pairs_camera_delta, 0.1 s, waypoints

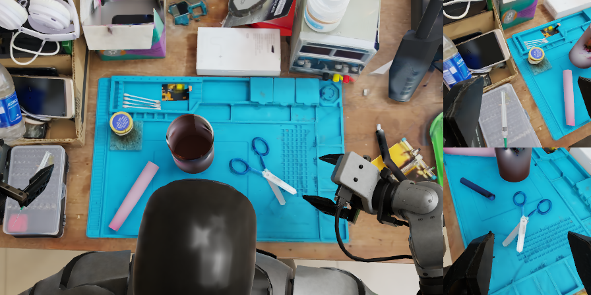R 150 49 847, -75 -18 64, 41 -88 24, 62. L -280 14 763, 37 -54 76, 90 41 -15, 80. Camera 955, 0 -26 -97

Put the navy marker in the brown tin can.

R: position x=-33 y=+7 z=+19 rotation rx=+0.0 ry=-2.0 rz=-12.0 grip=-13
